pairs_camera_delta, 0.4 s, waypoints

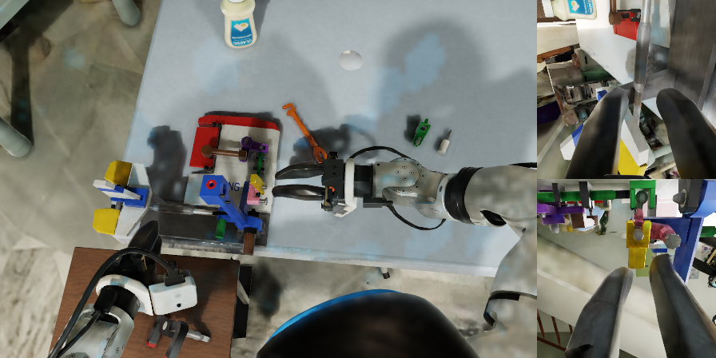R 19 0 610, -97 -2 24, -11 91 -41, 21. L -160 75 578, 16 -64 75, -7 76 65, 19. Camera 661, 0 -35 -94

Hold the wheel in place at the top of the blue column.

R: position x=+16 y=+2 z=-1 rotation rx=-0.3 ry=+0.5 rz=-0.3 grip=-1 | L: position x=+0 y=+0 z=+0 rotation rx=+0.0 ry=+0.0 rz=+0.1 grip=+1
